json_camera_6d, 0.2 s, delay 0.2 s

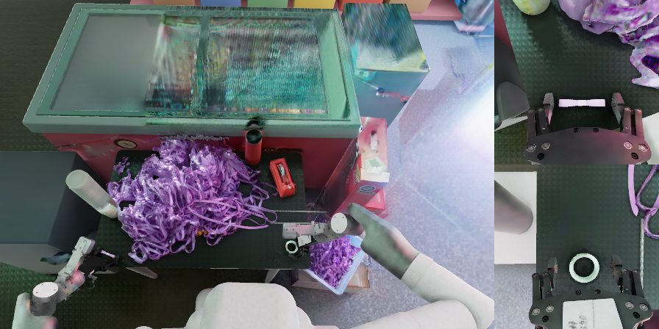R 157 280 1058, -54 42 73, -4 -88 47, 65. L -505 324 1079, 23 -23 95, 94 31 -15, 70. Camera 1128, 1 -47 -88
{"right": {"position": [0.157, 0.280, 1.058], "rotation": [-0.839, -0.224, -0.495, -0.042, -0.881, 0.471], "gripper": 0.065}, "left": {"position": [-0.505, 0.324, 1.079], "rotation": [0.262, -0.921, -0.287, 0.937, 0.314, -0.153], "gripper": 0.070}}

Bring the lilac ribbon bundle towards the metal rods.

{"right": {"position": [0.157, 0.280, 1.058], "rotation": [-0.840, -0.223, -0.495, -0.044, -0.881, 0.471], "gripper": 0.067}, "left": {"position": [-0.505, 0.324, 1.082], "rotation": [0.260, -0.921, -0.292, 0.938, 0.312, -0.149], "gripper": 0.063}}
